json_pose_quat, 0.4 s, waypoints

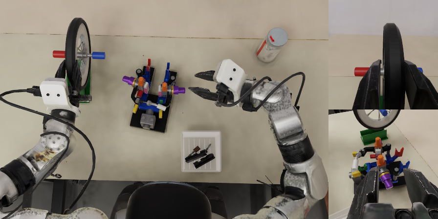R 324 -51 186, 28 86 -42, 95 -32 -2, 28. L 347 221 204, 99 0 -11, 0 -100 1, 20. Camera 72 8 938, 25 1 -97, 5 -100 0
{"right": {"position": [0.324, -0.051, 0.186], "rotation": [0.320, -0.688, -0.488, -0.433], "gripper": 0.028}, "left": {"position": [0.347, 0.221, 0.204], "rotation": [0.003, 0.745, 0.006, 0.667], "gripper": 0.020}}

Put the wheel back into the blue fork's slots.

{"right": {"rotation": [0.321, -0.687, -0.488, -0.432], "gripper": 0.029}, "left": {"position": [0.400, 0.081, 0.255], "rotation": [0.087, 0.743, -0.096, 0.657], "gripper": 0.000}}
